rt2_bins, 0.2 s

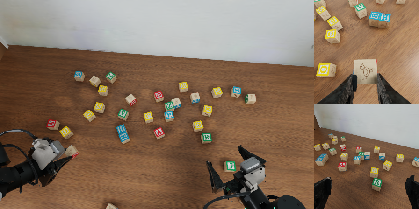R 279 -185 177, 85 48 -21, 49 -87 -1, 104. L 253 295 105, 58 -46 -68, -67 -74 -7, 32. Camera 152 -12 747, 43 5 -90, 10 -99 -1

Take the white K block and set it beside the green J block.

0 131 136 127 124 132 143 26 132 115 136 128 129 117 255
